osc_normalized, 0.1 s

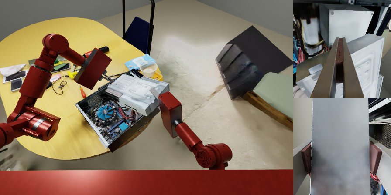R 473 -36 188, 88 41 -25, -18 -20 -96, 46. L 594 155 136, 15 -55 -82, 67 -55 50, 0. Base. Head 0 53. Camera 113 1 655, 60 -1 -80, 0 -100 1

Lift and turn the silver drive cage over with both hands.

[-0.004, 0.005, 0.004, 0.014, 0.000, 0.000, 1.00, -0.005, -0.006, 0.005, -0.007, 0.001, -0.005, 1.00, 0.002, -0.002, -0.004, 0.000, 0.000]
